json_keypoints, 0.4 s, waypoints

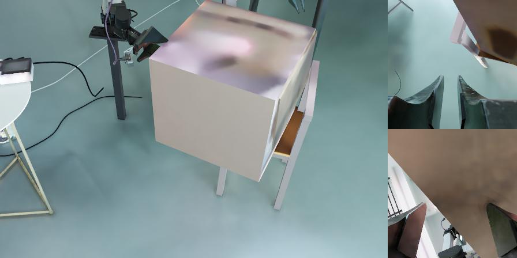R 396 54 843, 36 89 -28, -42 -11 -90, 86. L 49 598 865, 81 37 -46, 17 -89 -42, 19. Camera 1708 303 1802, -68 -6 -73, -12 99 4
{"right": {"points": [352.4, -52.6, 876.3, 418.0, 60.2, 890.5, 373.0, 48.3, 794.8]}, "left": {"points": [-48.3, 553.9, 920.0, 52.2, 581.1, 857.2, 45.6, 615.6, 873.6]}}

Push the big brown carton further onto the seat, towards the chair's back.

{"right": {"points": [325.0, -38.5, 887.1, 381.4, 77.2, 913.5, 357.3, 62.9, 810.2]}, "left": {"points": [-48.5, 554.0, 920.2, 52.0, 580.6, 857.1, 45.3, 615.9, 873.7]}}
